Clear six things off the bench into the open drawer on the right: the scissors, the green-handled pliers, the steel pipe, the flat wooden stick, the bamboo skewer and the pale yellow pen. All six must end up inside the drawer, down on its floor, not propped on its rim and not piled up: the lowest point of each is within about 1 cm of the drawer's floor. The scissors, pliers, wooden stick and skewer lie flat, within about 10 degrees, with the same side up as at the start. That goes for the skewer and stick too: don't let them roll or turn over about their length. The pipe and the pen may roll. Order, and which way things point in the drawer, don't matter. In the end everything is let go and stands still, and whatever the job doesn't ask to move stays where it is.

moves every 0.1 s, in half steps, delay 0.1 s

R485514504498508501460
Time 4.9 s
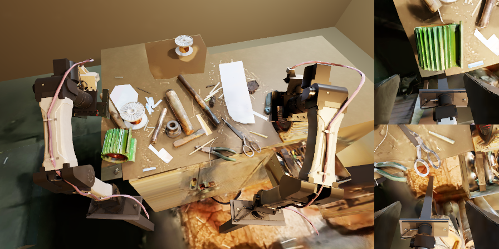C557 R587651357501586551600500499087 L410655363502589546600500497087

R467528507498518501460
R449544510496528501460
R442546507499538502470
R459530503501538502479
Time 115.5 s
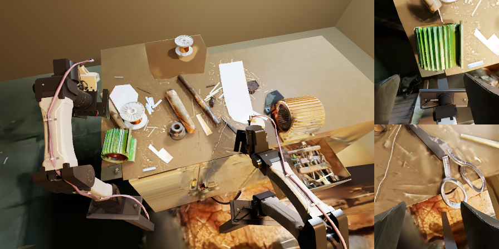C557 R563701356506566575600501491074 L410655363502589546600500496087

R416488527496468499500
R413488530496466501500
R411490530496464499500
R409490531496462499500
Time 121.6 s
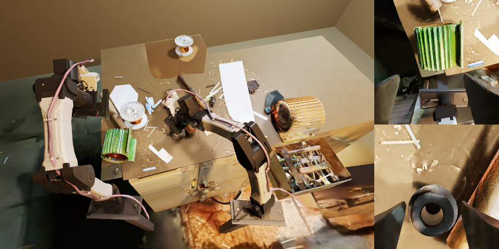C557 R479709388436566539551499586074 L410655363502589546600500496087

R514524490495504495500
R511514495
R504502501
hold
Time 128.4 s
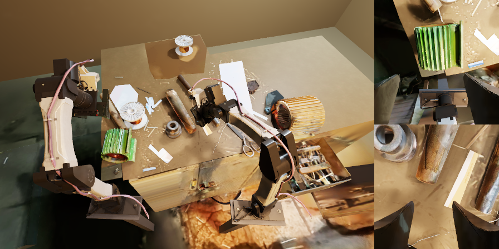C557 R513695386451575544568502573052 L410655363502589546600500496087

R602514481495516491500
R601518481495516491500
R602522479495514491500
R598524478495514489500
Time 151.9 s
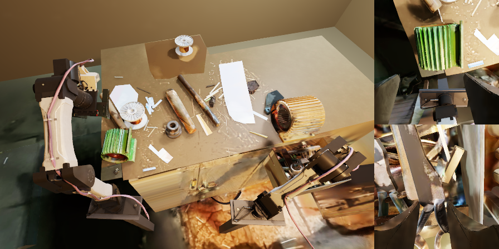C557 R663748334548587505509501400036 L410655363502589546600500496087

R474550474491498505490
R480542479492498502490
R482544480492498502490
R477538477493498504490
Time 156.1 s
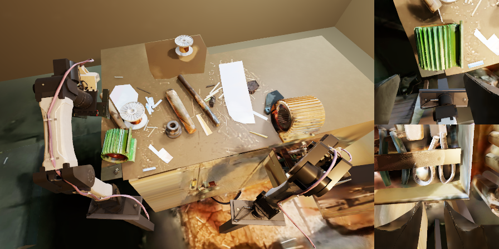C557 R638728332542591504516497401028 L410655363502589546600500496087

R422462525508476508500
R419466524507476511500
R415468523507474511500
R416470521505474511500
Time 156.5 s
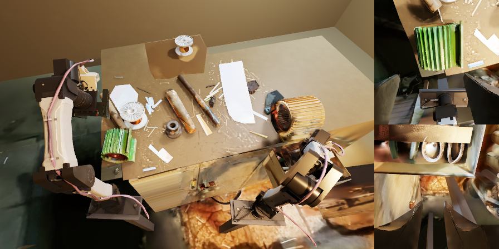C557 R626722334538592509528498404028 L410655363502589546600500496087

R415472521505472511500
R412474520504472514500
R412478518504474514500
R411480516501474512500
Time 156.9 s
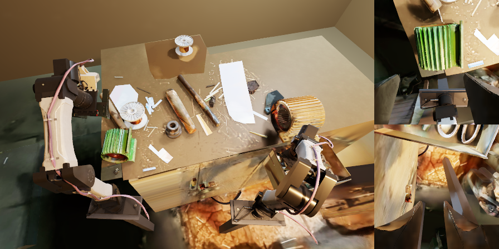C557 R613718336531594514543499410028 L410655363502589546600500496087

R409482516501476512500
R409484514501476512500
R409484514501478512500
R408486512499478513500
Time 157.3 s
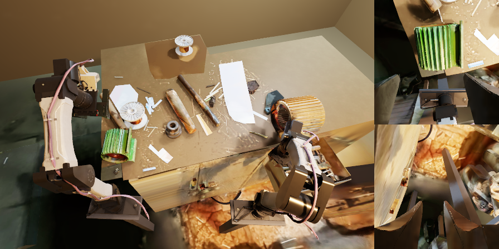C557 R598716337524596515557499418028 L410655363502589546600500496087

R411486514499480513500
R412486518499480513500
R409484523499480513500
R410484527499480513500
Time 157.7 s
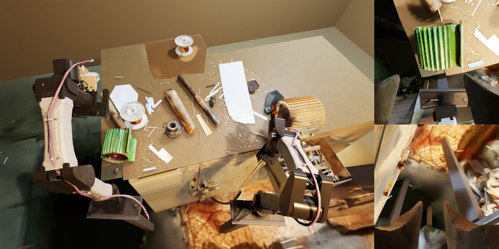C557 R584715337517598513569497428028 L410655363502589546600500496087

R408486529499480513500
R406490528497478513500
R408490527495480514500
R410492527495480514500
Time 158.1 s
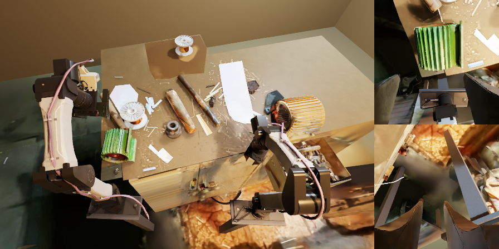C557 R570715340512599512580498440028 L410655363502589546600500496087

R416492525495480512500
R423492523495482512500
R435492522497486511500
R451492517499492511500
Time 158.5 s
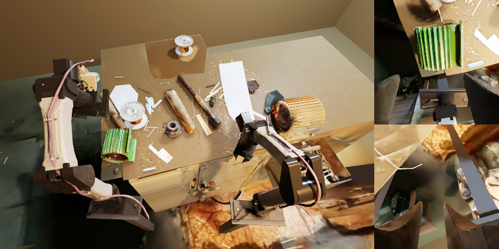C557 R560716342508599510586498450028 L410655363502589546600500496087

R457492516498492509500
R459492515498494509500
R461494515498494509500
R464494514498494509500
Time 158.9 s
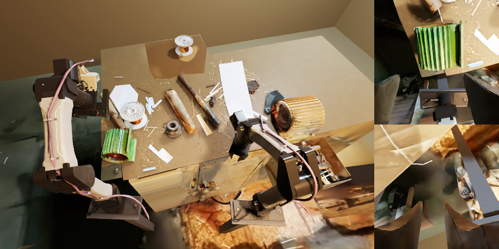C557 R554716343505600508589499455028 L410655363502589546600500496087

R464492514498494509500
R465492516498494509500
R464492514498494507500
R470492512500494506500
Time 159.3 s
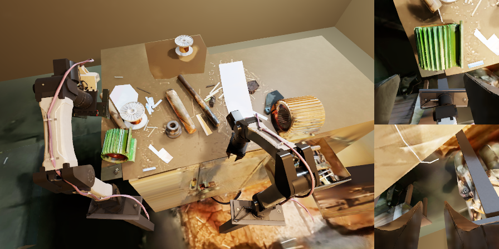C557 R551716344504600507591500458028 L410655363502589546600500496087

R476492511500496506500
R482490509500498506500
R482490509
R482492509
R484492509
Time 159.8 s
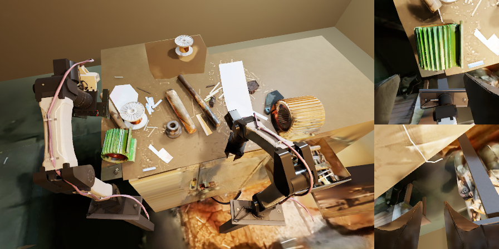C557 R550716345503600507591500459028 L410655363502589546600500496087

R487494506
R490496503
R494498502
hold
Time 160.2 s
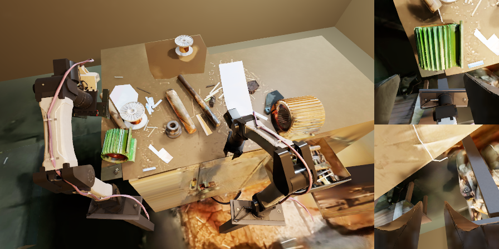C557 R548716346501600507592502460028 L410655363502589546600500496087

hold
hold
R504504514500488500492
R507508527502474499492
R510512539502460499495
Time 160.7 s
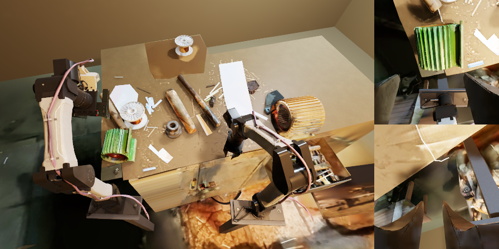C557 R547716347500600506592502462023 L410655363502589546600500496087

R514512546502450499500
R518512551502446499500
R520514551502444499500
R518516545502448499500
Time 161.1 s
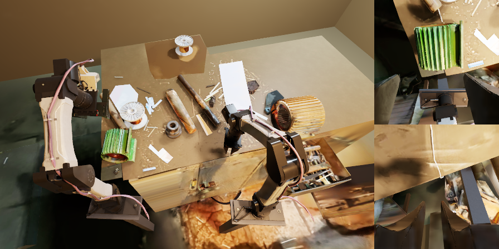C557 R548718353500600506599501484021 L410655363502589546600500496087

R517520541502452499500
R514524529502466499500
R512526520502478499500
R511524511502486501500
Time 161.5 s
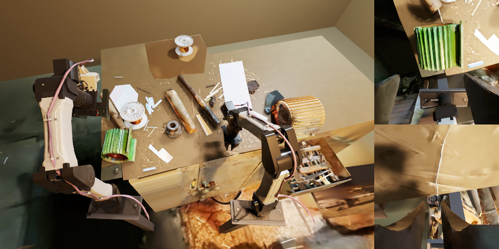C557 R549721359499600506600501505021 L410655363502589546600500496087

R510518506502492499500
R512518499
R513524494
R512530492
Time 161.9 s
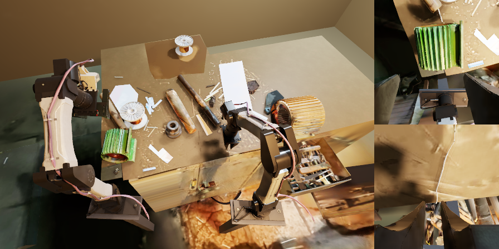C557 R549723361498600509600501509021 L410655363502589546600500496087

R514532490
R515530486493500498500
R516526483493500498500
R516520483494500500500
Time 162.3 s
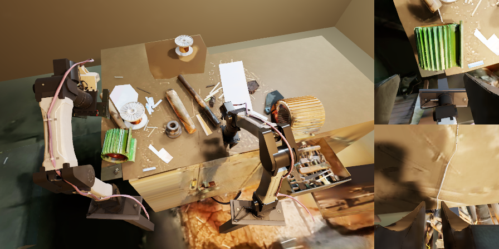C557 R549725362498600509600501509021 L410655363502589546600500496087

R514518484
R514516484
R514516484
R511512487
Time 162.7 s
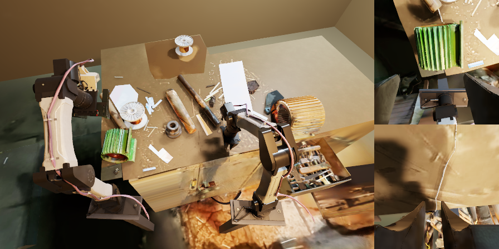C557 R549726362498600508600502509021 L410655363502589546600500496087

R507506494
R501504498
hold
hold
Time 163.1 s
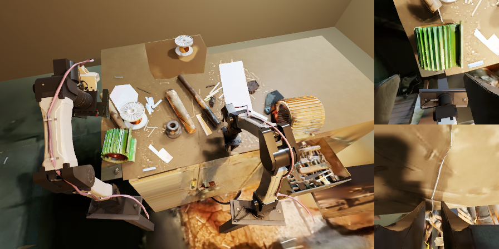C557 R550727361498600507600502509021 L410655363502589546600500496087

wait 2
R500502500499500498492
R500502500499500498492
R500502500500500500483
R500500500502500499487
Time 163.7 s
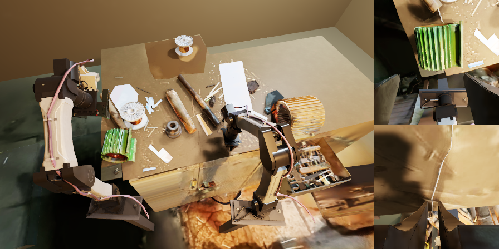C557 R551728360498600506600502509013 L410655363502589546600500496087

hold
hold
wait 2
R498486499496502499500
R495474497489502499500
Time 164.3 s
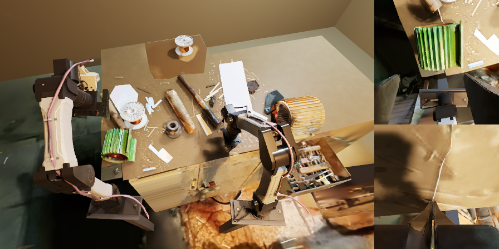C557 R551728360498600506600502509000 L410655363502589546600500496087

R482464503487510499500
R466460520492516502500
R451466519495524503500
R439470512493528504500
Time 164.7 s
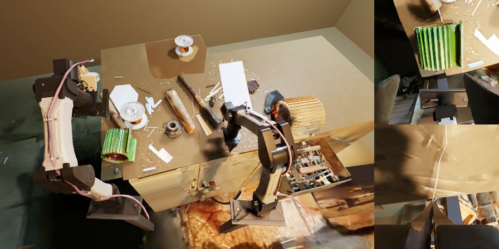C557 R550724358500600497600500505000 L410655363502589546600500496087

R432476510495532503500
R430478511497534505500
R432482510499536504500
R437486511499534504500
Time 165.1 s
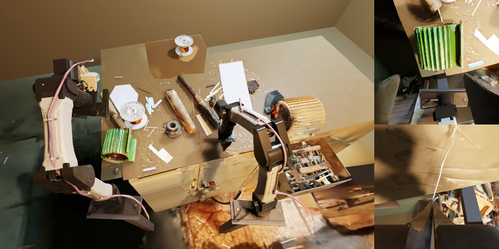C557 R542721358499600493600500492000 L410655363502589546600500496087

R447490510501528504500
R453492511501524504500
R459492511501522504500
R462492512501520504500
